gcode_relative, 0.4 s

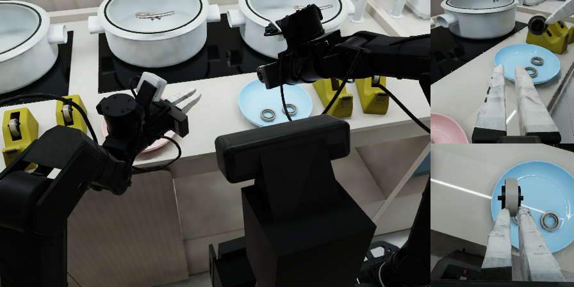R 419 -182 175, 74 15 -66, 19 -98 -1, 10. L 405 -8 173, 55 -84 -1, -84 -55 0, 10. Camera -124 101 658, 61 -18 -77, -28 -96 0

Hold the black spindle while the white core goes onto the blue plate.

T1 G91 G1 X-10.0 Y54.6 Z7.5 A0.1 B-1.6 C3.7 S0.0
T2 G91 G1 X-0.2 Y-1.0 Z-0.3 A0.0 B0.0 C-0.1 S9.1
